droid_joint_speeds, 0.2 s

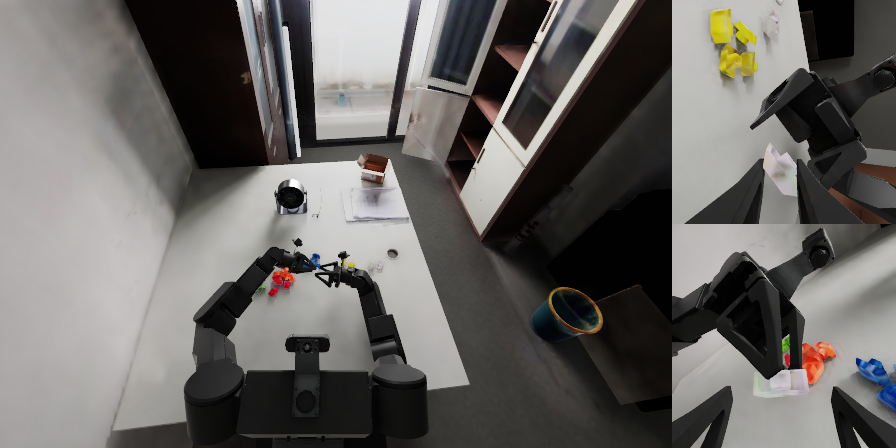R joints -29 6 14 -59 -66 53 50, 503 -2 114, 24 97 -5, 81 -23 -54, 70. L joints 50 -22 -54 60 116 -6 -69, 514 28 121, -12 -92 -37, -22 -34 91, 23. Camera -98 -53 1158, 63 -1 -77, -1 -100 1

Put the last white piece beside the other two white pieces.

[-0.03, -0.05, 0.01, 0.05, 0.08, 0.00, -0.05, 0.29, 0.00, 0.00, 0.00, 0.00, 0.00, 0.00, 0.00, 0.82]
